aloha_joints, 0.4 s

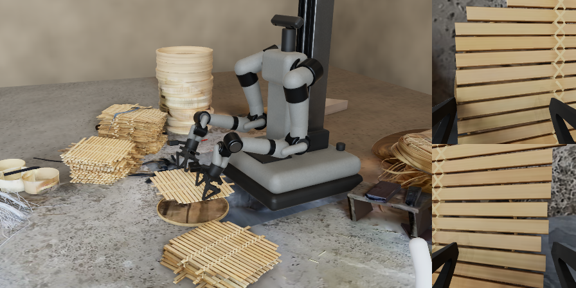R joints 25 7 4 -131 16 77 2, 445 -175 122, 49 17 -86, -4 -97 -22, 90. L joints 18 4 -10 -122 11 76 3, 474 75 125, 45 -27 -85, -15 -96 22, 90. Torso joints 11. Base. Camera 1156 1524 908, -43 -83 -34, -89 46 0
[0.318, 0.062, -0.183, -2.131, 0.189, 1.320, 0.052, 1.00, 0.439, 0.114, 0.072, -2.286, 0.277, 1.341, 0.028, 1.00, 0.011, 0.000, 0.000, 0.000]

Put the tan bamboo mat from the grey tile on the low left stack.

[0.318, 0.062, -0.183, -2.131, 0.189, 1.320, 0.052, 0.99, 0.439, 0.114, 0.072, -2.286, 0.277, 1.341, 0.028, 0.99, 0.011, 0.013, 0.007, 0.038]
